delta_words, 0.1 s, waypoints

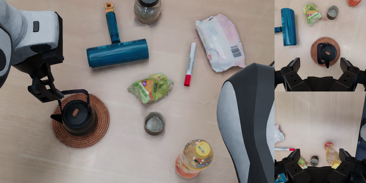R 232 586 182, 2 100 0, -16 0 -99, 85. L -172 659 296, 27 96 1, 9 -1 -100, 85. Camera 889, 0 93 37, 100 0 0

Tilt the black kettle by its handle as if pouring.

L down 1 away 2 tipaway 0 open 1
